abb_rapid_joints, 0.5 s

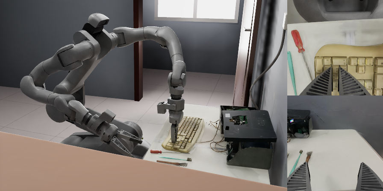R joints -115 3 31 -154 19 -26 18, 344 -358 133, 90 0 -43, 0 -100 0, 119. L joints -51 4 126 -78 -7 -22 -56, 450 -57 42, 0 0 -100, 1 100 0, 13. Base. Camera 788 -1496 831, -31 89 -34, 94 33 0
T_ROB_R: MoveAbsJ [-115.1,3.5,31.5,-154.0,19.1,-26.0,18.3], vmax, fine, tool0;
T_ROB_R: g_MoveTo 119.1;
T_ROB_L: MoveAbsJ [-50.9,4.0,125.6,-78.3,-6.6,-21.6,-56.4], vmax, fine, tool0;
T_ROB_L: g_MoveTo 13.2;
Set_base [0.0,0.0,0.0];

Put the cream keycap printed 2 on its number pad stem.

T_ROB_L: MoveAbsJ [-51.6,4.3,125.3,-78.8,-7.1,-21.6,-56.9], vmax, fine, tool0;
T_ROB_L: g_MoveTo 22.3;
